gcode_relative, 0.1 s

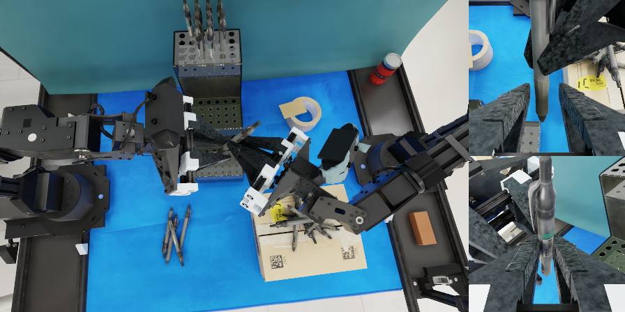R -8 0 391, 66 75 0, 71 -63 -33, 8. L -7 21 362, -1 -87 -50, -100 1 0, 22. Camera -146 18 779, 29 -3 -96, -11 -99 0

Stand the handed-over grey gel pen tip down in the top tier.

T1 G91 G1 X0.0 Y0.0 Z0.0 A0.0 B0.0 C0.0 S0.0
T2 G91 G1 X0.5 Y1.3 Z0.9 A0.0 B-0.2 C-0.2 S23.0
